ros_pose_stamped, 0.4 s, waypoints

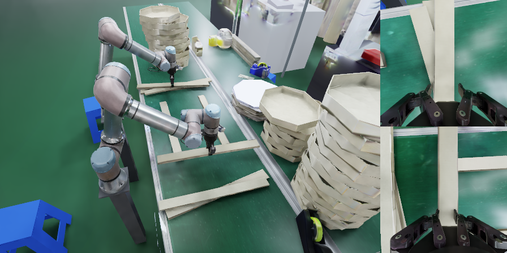R 561 -314 91, 0 0 -100, 7 100 0, 41. L 521 512 46, -1 0 -100, 20 98 0, 74. Camera 246 -1043 1047, 19 69 -69, 96 -27 -1
right_pose: {position: {x: 0.5614, y: -0.3135, z: 0.0907}, orientation: {x: 0.036, y: 0.999, z: 0.000, w: 0.001}}
right_gripper: {position: 0.0406}
left_pose: {position: {x: 0.5207, y: 0.5123, z: 0.0464}, orientation: {x: -0.102, y: -0.995, z: -0.001, w: 0.003}}
left_gripper: {position: 0.0739}

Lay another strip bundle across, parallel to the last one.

right_pose: {position: {x: 0.5548, y: -0.1532, z: 0.0842}, orientation: {x: 0.007, y: 1.000, z: 0.000, w: 0.001}}
right_gripper: {position: 0.0009}
left_pose: {position: {x: 0.5205, y: 0.5114, z: 0.0438}, orientation: {x: -0.102, y: -0.995, z: 0.002, w: 0.001}}
left_gripper: {position: 0.0265}
